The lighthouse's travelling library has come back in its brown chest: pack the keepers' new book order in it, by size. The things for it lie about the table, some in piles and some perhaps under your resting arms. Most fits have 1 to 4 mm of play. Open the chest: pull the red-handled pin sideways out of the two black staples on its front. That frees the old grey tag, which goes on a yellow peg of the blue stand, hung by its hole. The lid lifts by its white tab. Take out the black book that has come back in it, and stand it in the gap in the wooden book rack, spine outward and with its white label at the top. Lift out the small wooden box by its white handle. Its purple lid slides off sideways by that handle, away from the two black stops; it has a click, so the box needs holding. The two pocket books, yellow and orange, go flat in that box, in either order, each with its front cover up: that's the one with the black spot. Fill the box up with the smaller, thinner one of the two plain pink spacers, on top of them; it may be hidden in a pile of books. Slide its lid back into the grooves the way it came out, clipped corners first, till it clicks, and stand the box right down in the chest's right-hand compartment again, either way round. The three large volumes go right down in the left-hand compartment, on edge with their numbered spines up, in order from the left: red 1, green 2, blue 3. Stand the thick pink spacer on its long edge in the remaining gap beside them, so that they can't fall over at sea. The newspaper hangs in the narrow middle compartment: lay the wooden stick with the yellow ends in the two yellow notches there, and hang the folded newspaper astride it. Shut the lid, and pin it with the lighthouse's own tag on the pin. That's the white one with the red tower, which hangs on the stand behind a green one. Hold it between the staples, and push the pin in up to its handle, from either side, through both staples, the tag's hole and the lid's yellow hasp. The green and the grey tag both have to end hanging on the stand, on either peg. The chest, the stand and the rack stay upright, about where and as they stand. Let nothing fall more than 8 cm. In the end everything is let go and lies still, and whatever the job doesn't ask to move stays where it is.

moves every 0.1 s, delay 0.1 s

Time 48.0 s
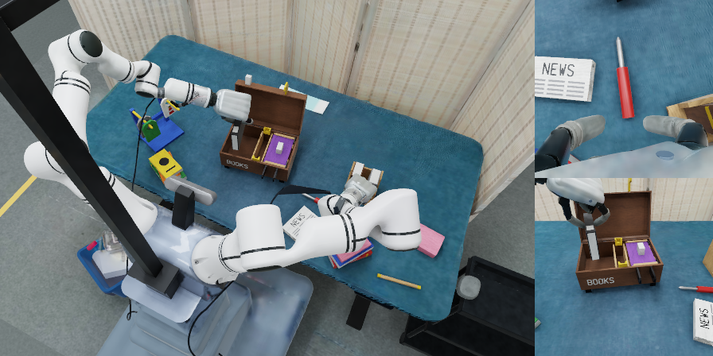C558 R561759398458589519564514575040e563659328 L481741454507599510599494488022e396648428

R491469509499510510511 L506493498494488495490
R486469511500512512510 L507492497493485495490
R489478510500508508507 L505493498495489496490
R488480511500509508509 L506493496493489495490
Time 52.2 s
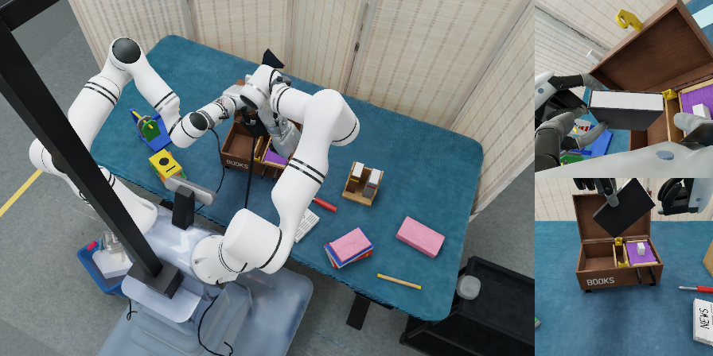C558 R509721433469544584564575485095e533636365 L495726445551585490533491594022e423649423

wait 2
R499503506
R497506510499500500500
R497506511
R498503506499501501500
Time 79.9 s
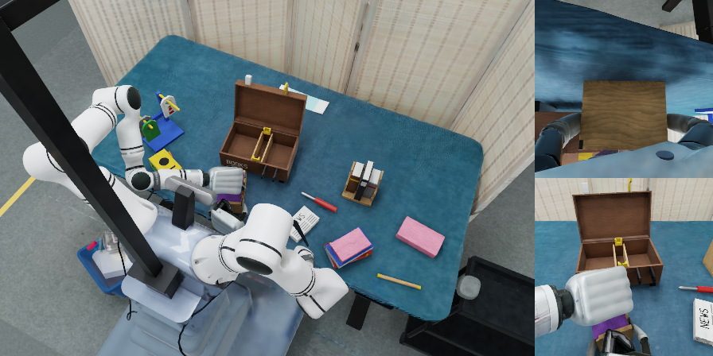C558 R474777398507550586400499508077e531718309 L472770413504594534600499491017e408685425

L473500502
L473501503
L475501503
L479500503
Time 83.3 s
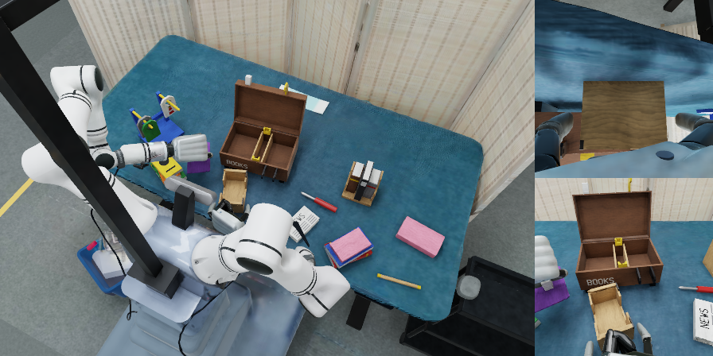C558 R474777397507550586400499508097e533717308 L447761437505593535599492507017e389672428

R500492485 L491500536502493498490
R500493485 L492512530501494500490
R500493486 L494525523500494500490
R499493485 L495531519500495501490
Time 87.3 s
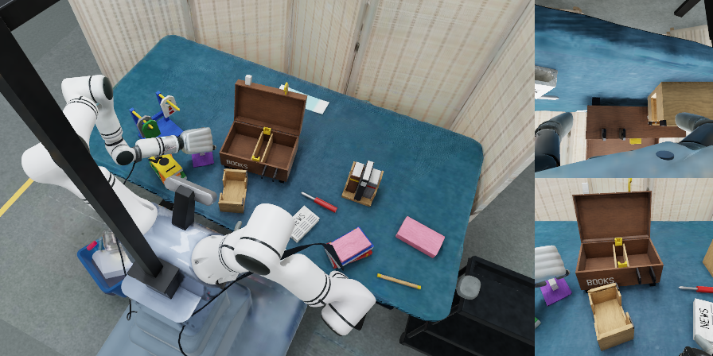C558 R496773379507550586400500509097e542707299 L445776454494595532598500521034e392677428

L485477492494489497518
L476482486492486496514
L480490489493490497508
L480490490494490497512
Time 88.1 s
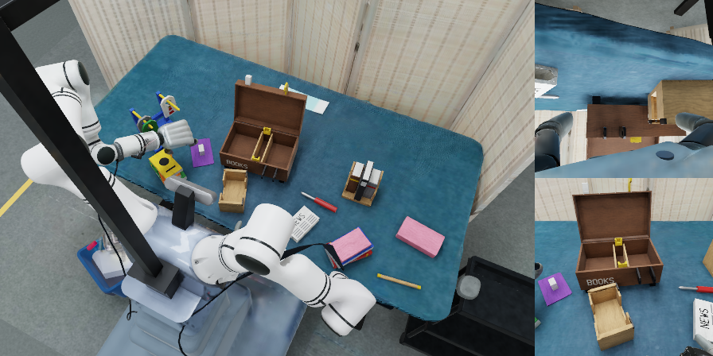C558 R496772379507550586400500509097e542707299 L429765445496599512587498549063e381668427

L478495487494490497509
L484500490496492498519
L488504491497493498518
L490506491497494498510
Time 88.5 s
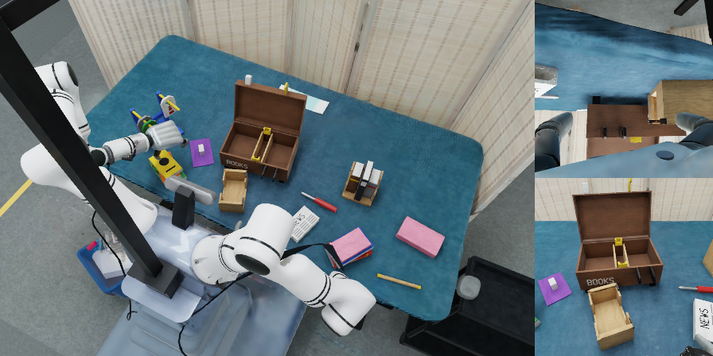C558 R496772379507550586400500509097e542707299 L423764441498600506581498559079e376668425

L492505493497496499500
L494504494498497499500
L495504495498497499500
L495504494498497499500
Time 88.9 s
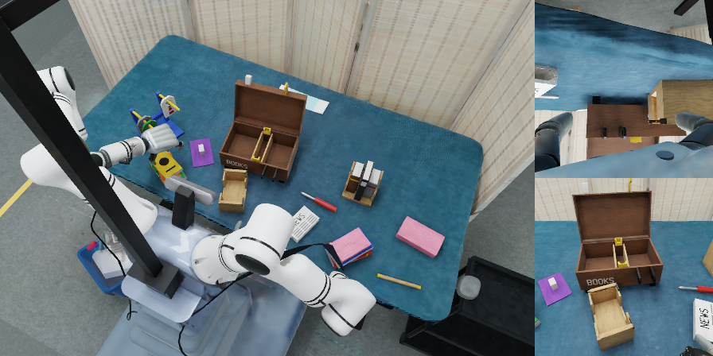C558 R496772379507550586400500509097e542707299 L419766438500600502577499564084e373671424

L495504495498497499500
L495504495498497499500
L497502497
L499501498
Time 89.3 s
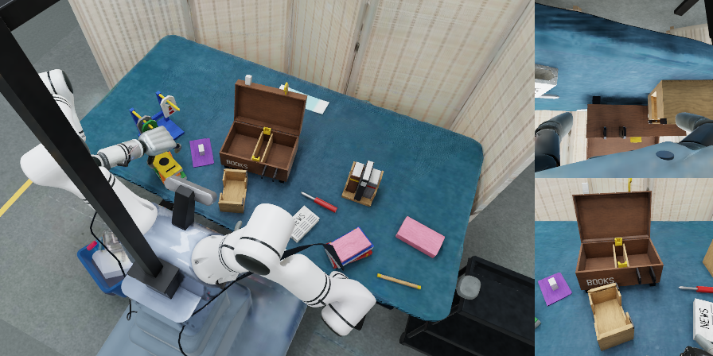C558 R496772379507550586400500509097e542707299 L417767437500600500575500567084e372672423

hold
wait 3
L500506499
L501511499
L500513499
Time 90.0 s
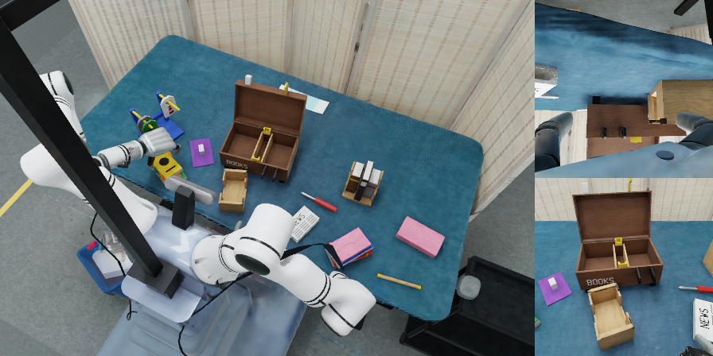C558 R496772379507550586400500509097e542707299 L418769436501600500575500567084e372674423

L500512499
L501510500
L501508500
L501506500
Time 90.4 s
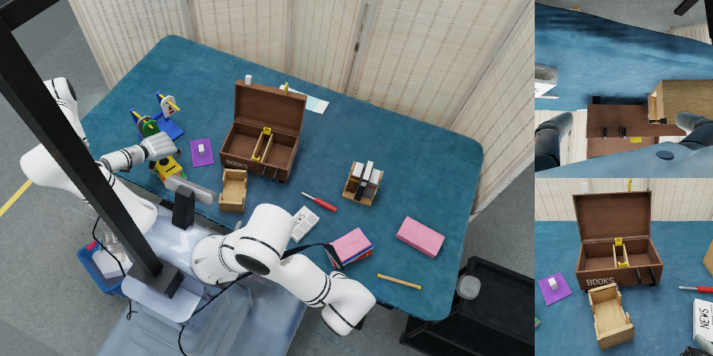C558 R496772379507550586400500509097e542707299 L418773436501600500575500567084e372678422

L500504500
L500502501500500501460
L500501501501500501460
L501500501501500500460
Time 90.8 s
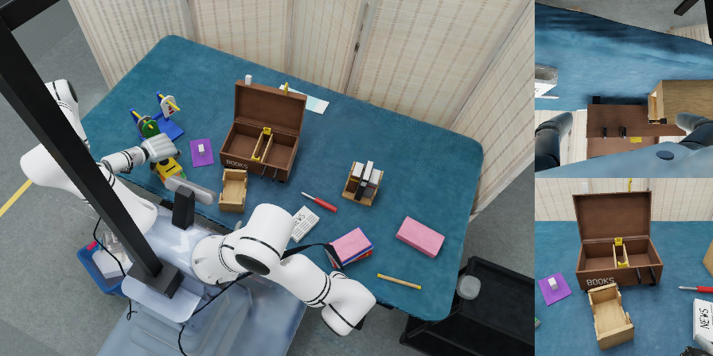C558 R496772379507550586400500509097e542707299 L417774436500600500575500567063e372679422

L502500500500500499460
L501500501500500500460
L500500501500500500460
L501486500500501500490
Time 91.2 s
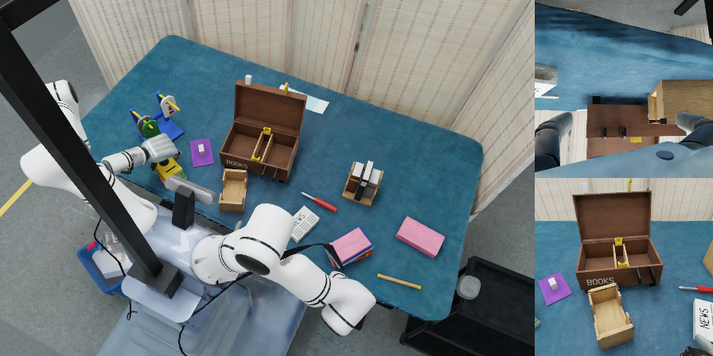C558 R496772379507550586400500509097e542707299 L418775436500600500575500567064e373678422

L503473500499502501490
L517473497497507503490
L528481493494511505490
L523489494495509504490
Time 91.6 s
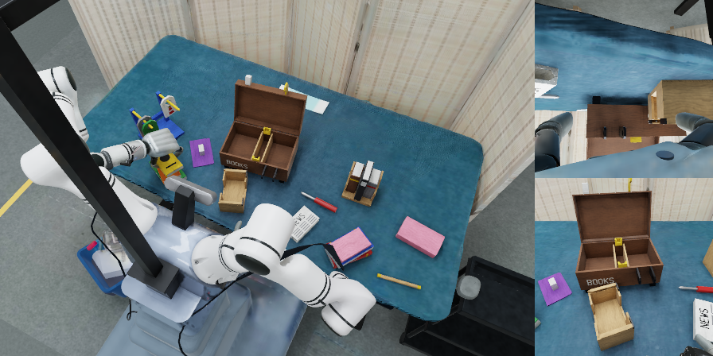C558 R496772379507550586400500509097e542707299 L424766433496600495580507560064e376669425

L523493494497510502490
L528495490497513501490
L528494490498512500490
L528495490499511499490
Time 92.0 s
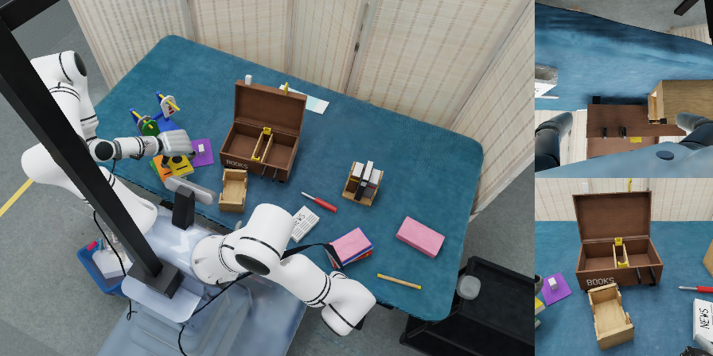C558 R496772379507550586400500509097e542707299 L434764430492599492588510546064e384661428

L531496488498513498490
L529497490498512498490
L528497490499512498490
L531496490500513498490
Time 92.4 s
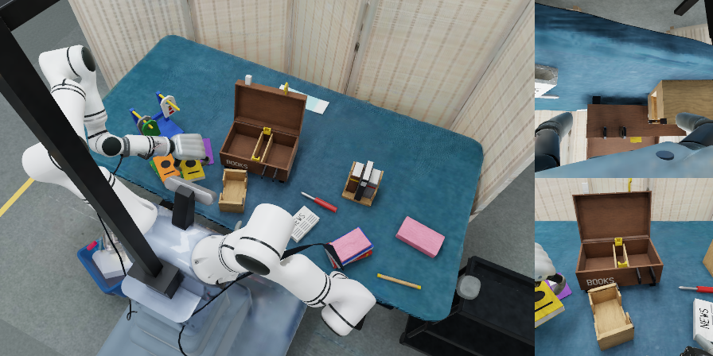C558 R496772379507550586400500509097e542707299 L444763426493599491595510531064e390658429

L529496490500512498490
L529498489499512497490
L531499487498514496490
L528498488499512497490
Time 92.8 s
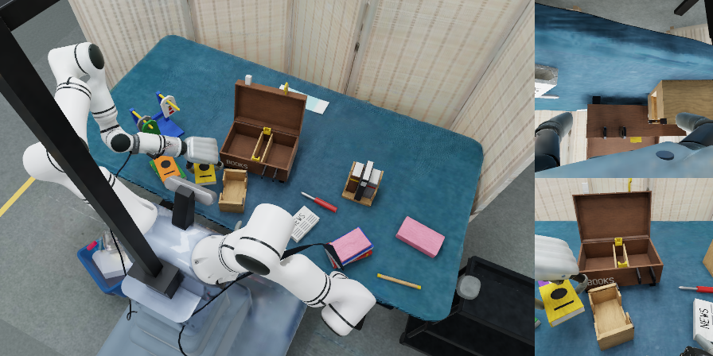C558 R496772379507550586400500509097e542707299 L457762420496599489599506513064e396657429

L528499489500511497490
L529500488499511496490
L526500489500511496490
L518501493500507497490
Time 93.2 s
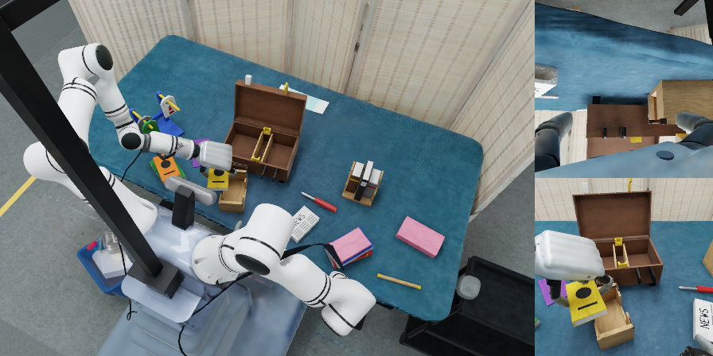C558 R496772379507550586400500509097e542707299 L467762416499599489600501498064e400658430

L514503494500504496490
L512506495500502494490
L510506495499501494490
L508505496499501496490
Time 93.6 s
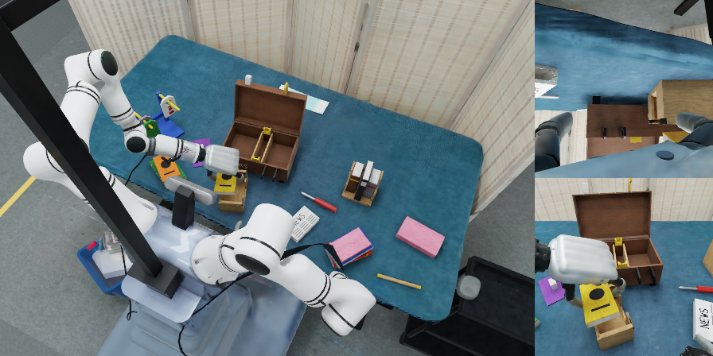C558 R496772379507550586400500509097e542707299 L472764414505599488600495494064e401663430

L508503497499501496490
L507503497499501496490
L507503497500501497490
L507503497500501497490
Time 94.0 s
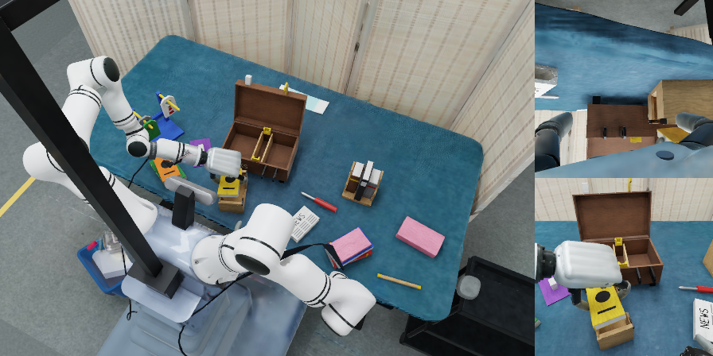C558 R496772379507550586400500509098e542707299 L474765412509599487599490493064e401668430

L506502498500500497490
L503501499
hold
hold
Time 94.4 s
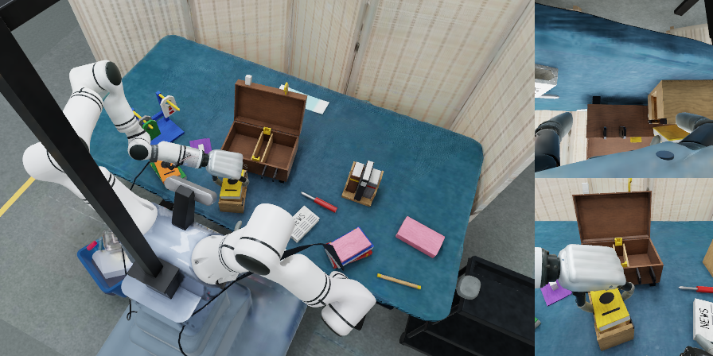C558 R496772379507550586400500509098e542707299 L476766412511599487599488493064e401670429

hold
L501499501
L502500503499501499490
L501503503
L500506502
L499508498
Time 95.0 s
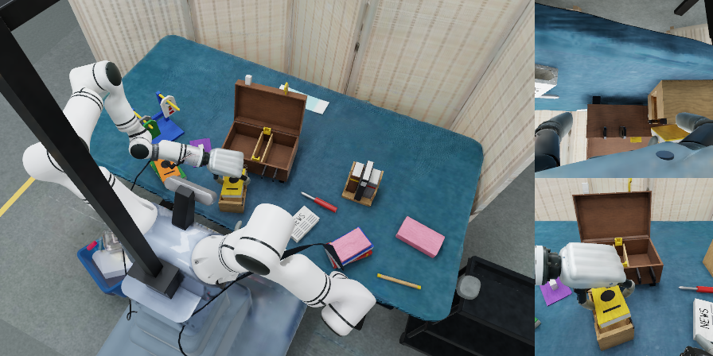C558 R496772379507550586400500509098e542707299 L477766413512598487599487492064e401671429

L499508499
L497506501
L496503503
L494504505
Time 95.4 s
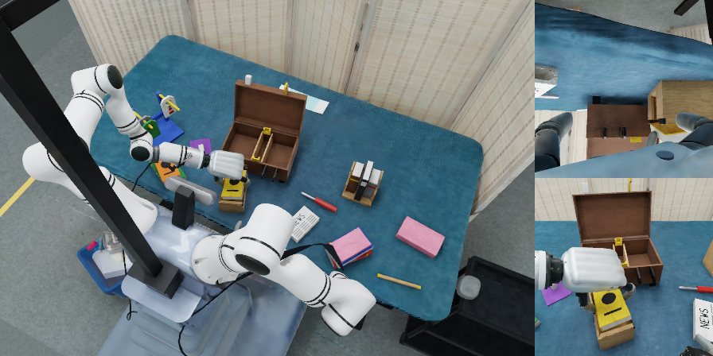C558 R496772379507550586400500509098e542707299 L477768413513598486599486492064e401672429

L493504505501500502490
L494507504504499505490
L497508502507499508490
L501504497504500505490
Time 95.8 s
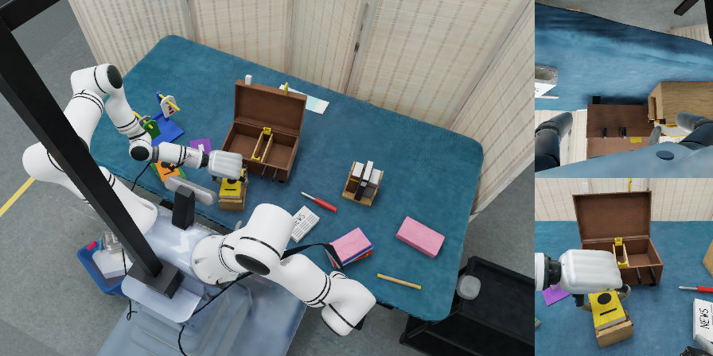C558 R496772379507550586400500509098e542707299 L475770415507600493599493492064e402672429

L503504495503500504490
L502506497506500506490
L502503495504500504490
L501503495
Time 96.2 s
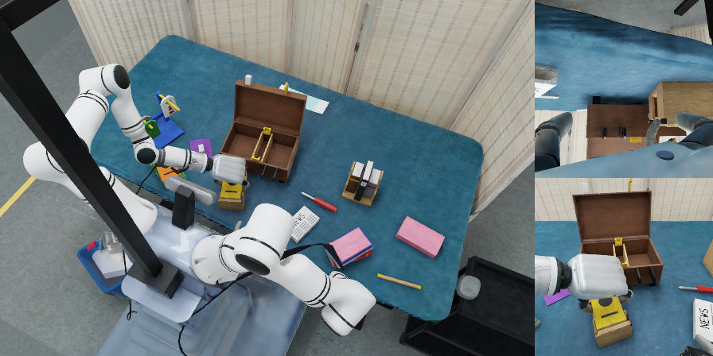C558 R496772379507550586400500509098e542707299 L475772414501600500600499492064e406672429

L501506498
L500506499
L499507499
L499508499
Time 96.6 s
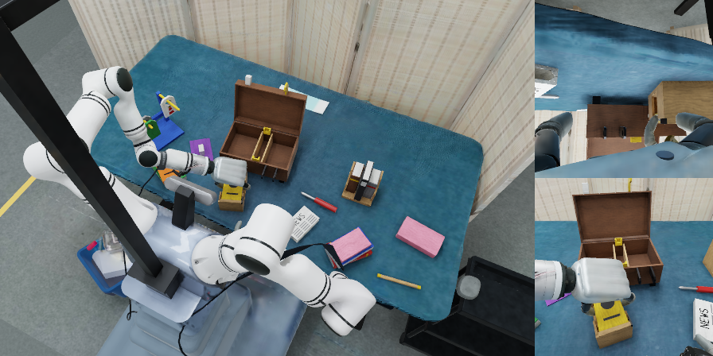C558 R496772379507550586400500509098e542707299 L476774413501600500600499492064e407674428

L499507499
L499507500
L500508499
L499507499
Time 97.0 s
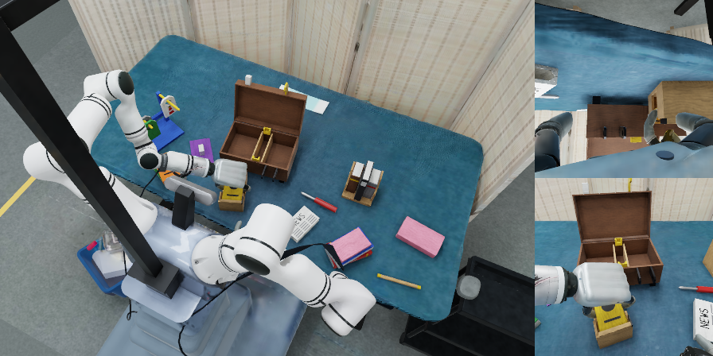C558 R496772379507550586400500509098e542707299 L476777413501600500600499492064e407676428

L499506499
L499507499
L499507499
L499508499
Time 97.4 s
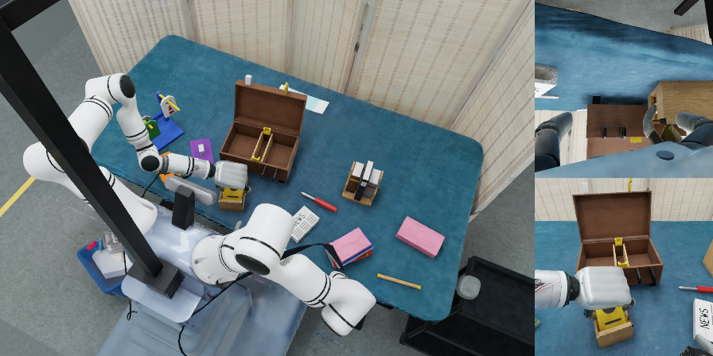C558 R496772379507550586400500509098e542707299 L476779413501600500600499492064e407678427

L499508499
L499507499
L499507499
L499508499
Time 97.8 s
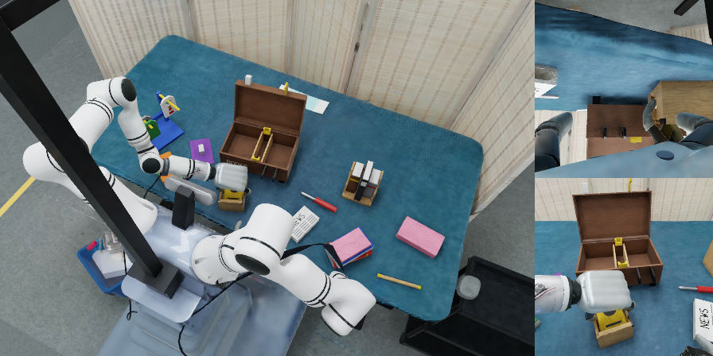C558 R496772379507550586400500509098e542707299 L476781413501600500600499492064e408681426

L499507499
L499504499
L499502499
hold
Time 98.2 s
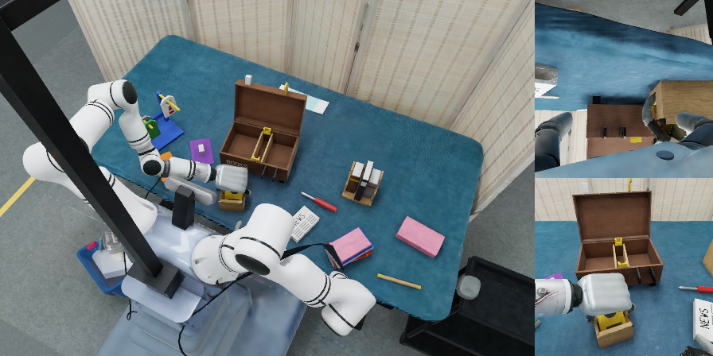C558 R496772379507550586400500509098e542707298 L477783413501600500600499492064e408682426

hold
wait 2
R512495499495505502500 L499501500499501500525
R525489497489510505500 L499500500499501500525
R534488495488513506500 L498501500500500501519
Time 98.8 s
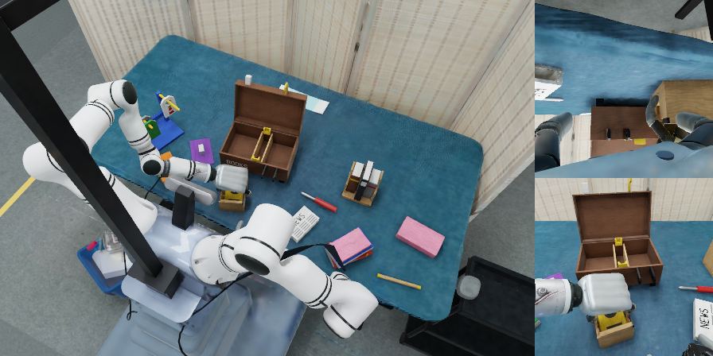C558 R501770378511557582401497515098e544703295 L477783413501600499600498491072e408682426

R535490494488513507500 L499500500500500501506
R536492494488513507500 L499487500
R537492495488512507500 L499474500
R522496496493507504500 L503479502
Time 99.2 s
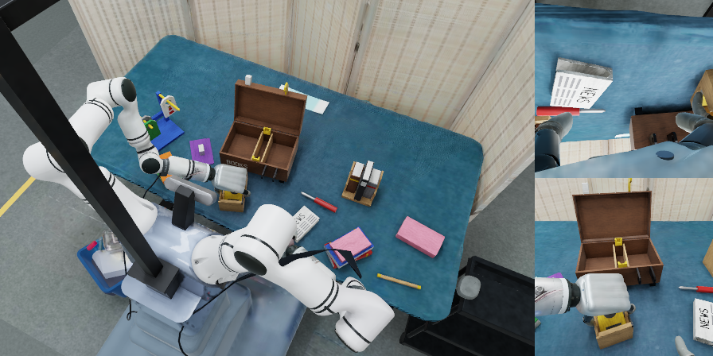C558 R515767375517572567406490534098e548694289 L475779412499600499600501491074e407678427

R522495496493508503500e502487490 L504477502
R528494494489510506500 L502471500
R524495497493507503500 L504477501
R524495497493507504500 L496478502500498503500
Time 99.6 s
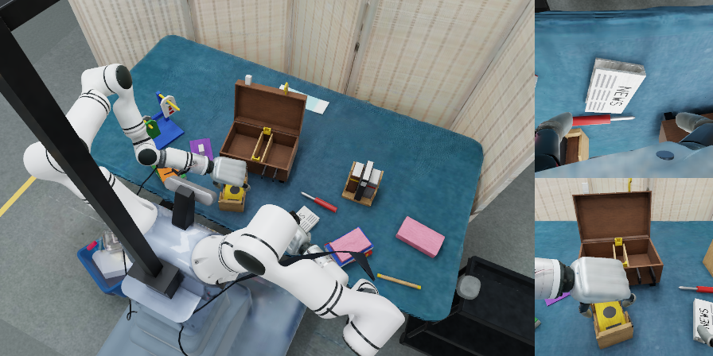C558 R524765373519580557411489545098e550688286 L476771413500600499600500491074e407668429

R528494494489510507500 L486472503499498508500
R524496497493508503500 L492478503499499505500
R522496497493507503500 L486485505499498509505
R528495494490510507500 L475486504498496515505
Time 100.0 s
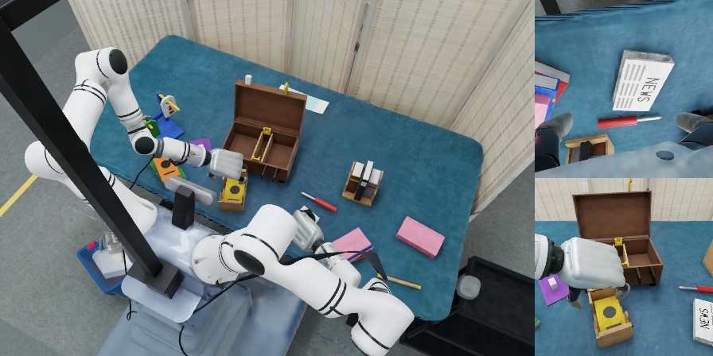C558 R533763371518588545418488556098e552682285 L469764413488599497599512494075e408656428

R524496497493507504500e502488497 L483487505499497510500
R519497498494505502500 L481495507498496506505
R521497496493507504500 L472500511497494507505
R526496496492509504500 L468500515497492508500
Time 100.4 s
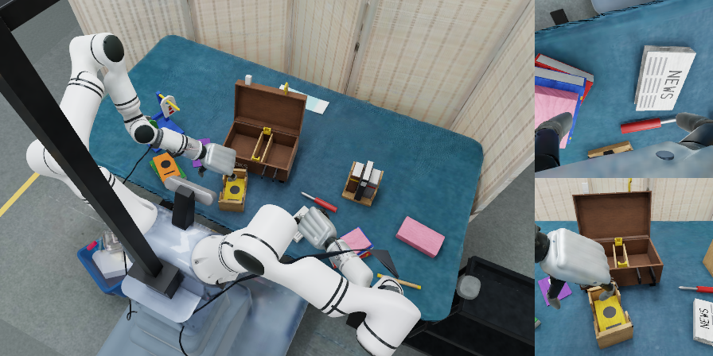C558 R542762369515593533426489566098e553676285 L460761417475596493597526500077e408647427

R525497497492508504500 L470504515497492505500
R524498497492507504500 L471509516497491502500
R525499497492507504500 L470512519497490502500
R516500498495505503500 L482507513499494501500
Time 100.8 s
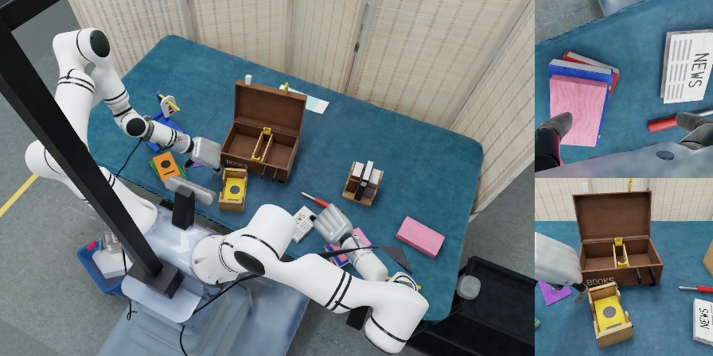C558 R552761367511597520434492575098e555671287 L447765423470594484594531511078e400646427

R516501498495505503500 L482507513500495500505
R519502496493506505500 L478510516498493498505
R526501497492508504500 L471513521498490498500
R516501498495505502500 L483508514500494499500
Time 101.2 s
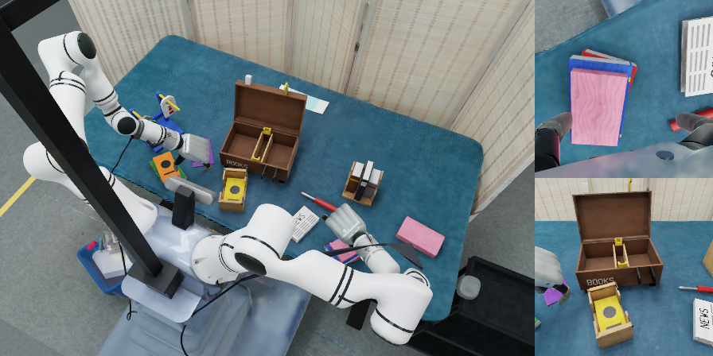C558 R559761366506599510442495581098e557669290 L438769428473594479593531519079e390649428

R517507498495505503500 L483506512500494497505
R521514497493507505500 L477507515500492494505
R523514499493507504500 L471509518501490494500
R513509500496504503500 L483505513502494496500
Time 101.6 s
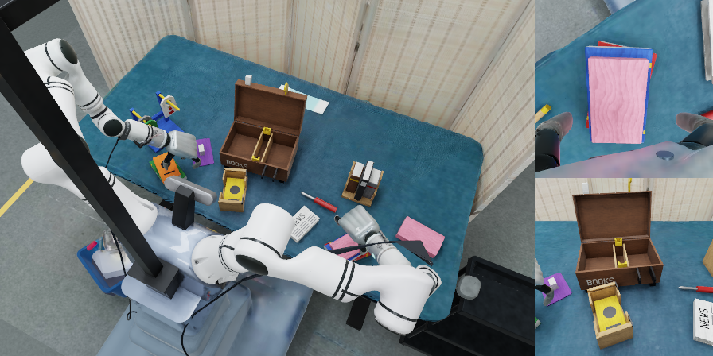C558 R567766365501600501449500586098e559669293 L428773433481595475592526529081e378654426

R505503501 L487500510503495494500
L488498508504495491500
L484499507504495492500
L490499506503496493500
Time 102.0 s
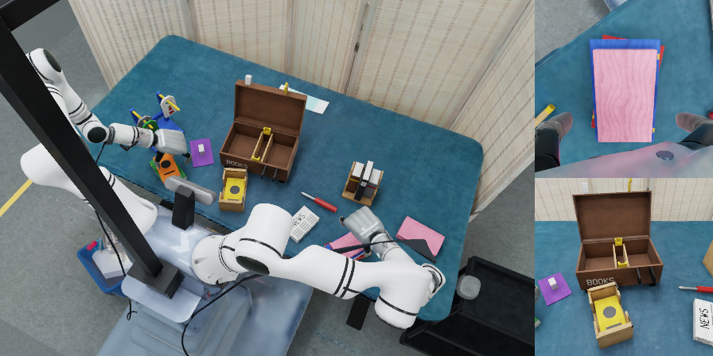C558 R569766365501600500450500587098e560670295 L422773436492597477592516537081e369658422

L492498504503497494505
L493498503504498494505
L493498502503498494500
L494498502502498494500
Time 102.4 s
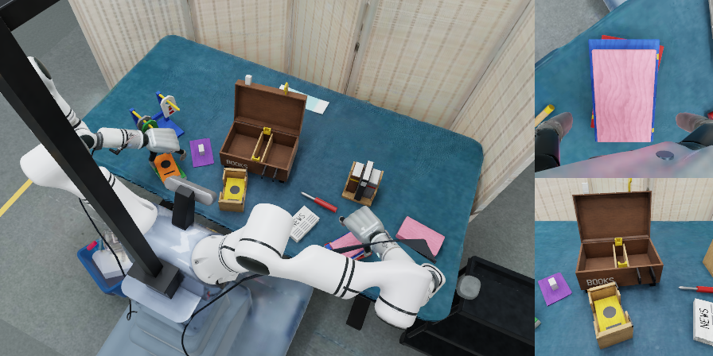C558 R569766365500600500450500587098e560670295 L419773437500598481591508541083e363662419

L495497503503498494500
L494498502503498495500
L497498501502499497500
hold
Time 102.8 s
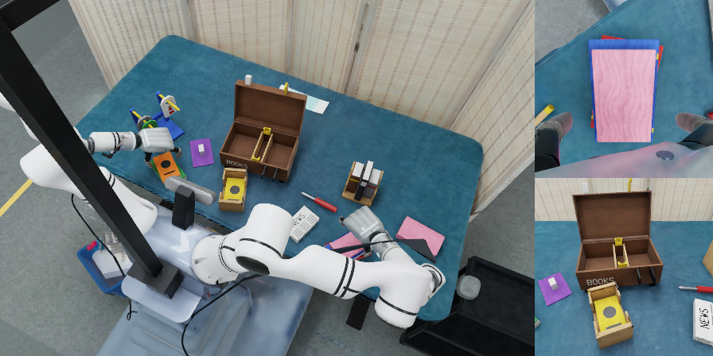C558 R569766365500600500450500587098e560670295 L416772438506598484590501543084e360664417

L502499501
L502499501
L502499500
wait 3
L501505499
L502511498500499499500
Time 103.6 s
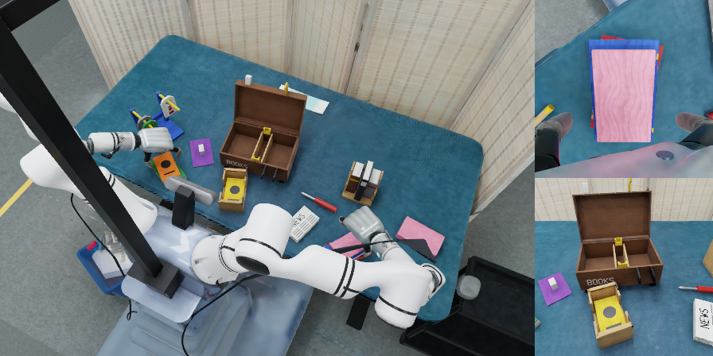C558 R569766365500600500450500587098e560670295 L417772438507599484590500543084e360666417

L501513498
L501511498
L500509499
L500508499500499501500
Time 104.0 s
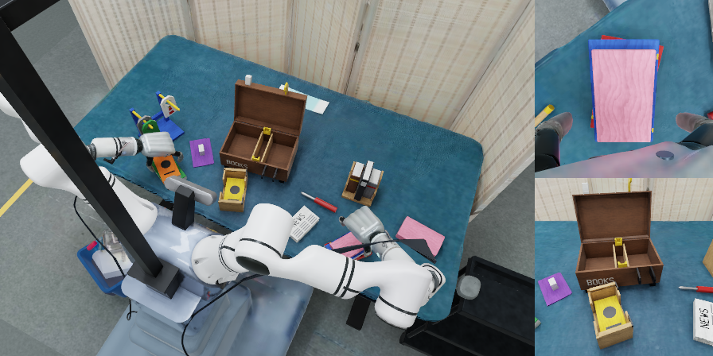C558 R569766365500600500450500587098e560670295 L418777436508598484590500544084e360670417

L500506500
L501505499
L500503500500499500460
L499501500500499500460
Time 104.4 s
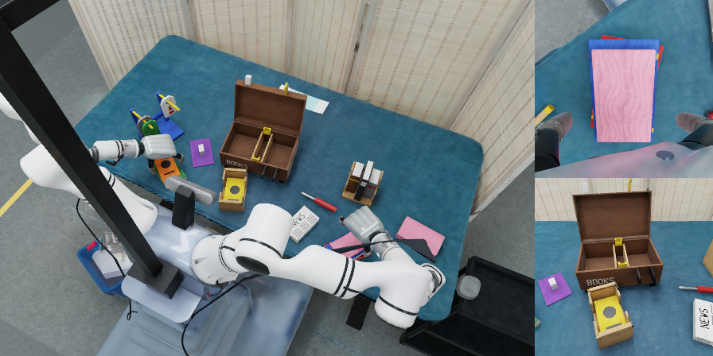C558 R569766365500600500450500587098e560670295 L418779436508598484590500545068e360672416

L499500501500500500460
L499500501500500500460
L499500501500500500460
L499500501500500500460
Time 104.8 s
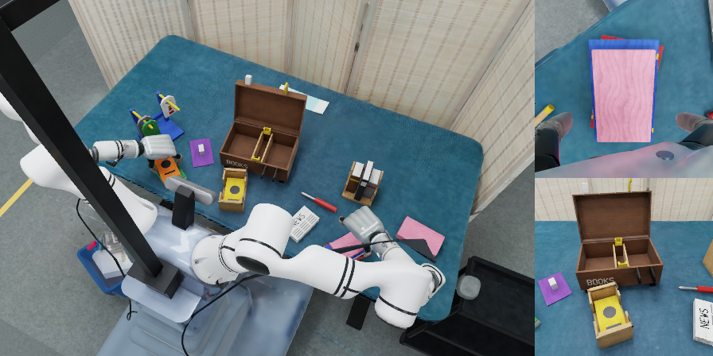C558 R569766365500600500450500587098e560670295 L418779436508598484589500545064e360671416

L501486500
L502471500501501501490
L513469498505503502490
L524474495508505504490
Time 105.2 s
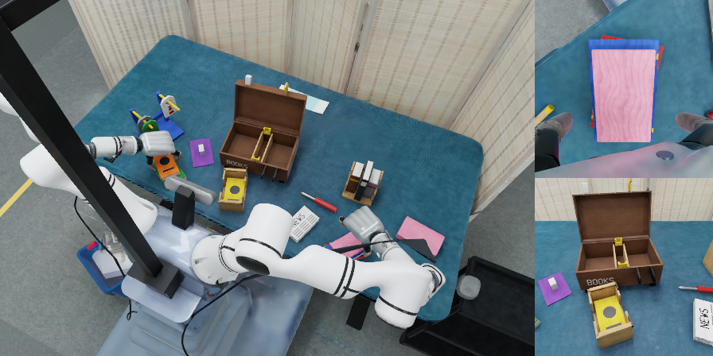C558 R569766365500600500450500587098e560670295 L419771436505599489590500543064e360666417

L528477490507505503490
L530483489505506502490
L532490487503507502490
L537492485502508502490
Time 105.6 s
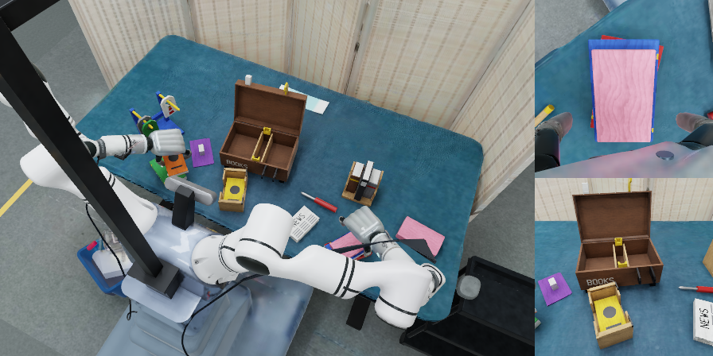C558 R569766365500600500450500587098e560670295 L429765433499600498594501535064e362662419

L525495489500505501490
L524496489500505500490
L528497487502507502490
L537495482501509501490
